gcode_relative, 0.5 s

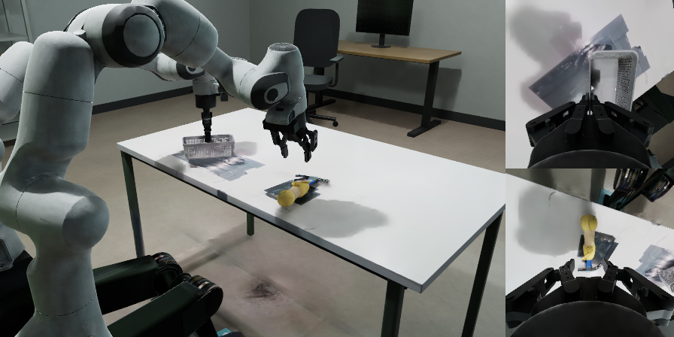R 696 -242 148, 28 7 -96, -26 97 0, 60. L 740 212 86, -9 -12 -99, -61 -78 15, 4. Camera -228 -992 608, 65 65 -39, 71 -71 -1

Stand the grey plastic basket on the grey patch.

T2 G91 G1 X-0.2 Y1.9 Z-16.8 A0.0 B0.1 C0.1 S0.0
